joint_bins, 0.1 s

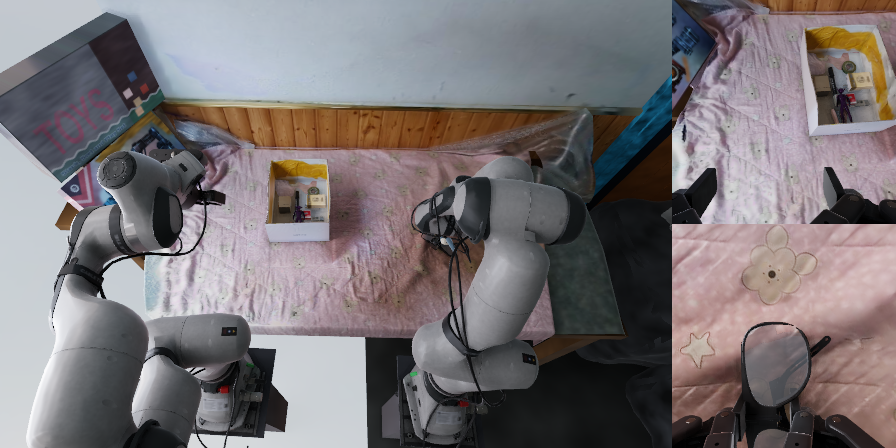R joints -7 23 0 -138 0 160 -60, 483 -367 16, 0 0 -100, 78 -62 -1, 36. L joints 7 -63 5 -162 -3 127 10, 351 356 398, 47 -3 -88, 0 -100 4, 89. Camera -194 -16 1157, 55 2 -84, 5 -100 1

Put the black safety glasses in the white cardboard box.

128 124 128 127 128 125 128 0 128 128 128 128 128 128 128 255
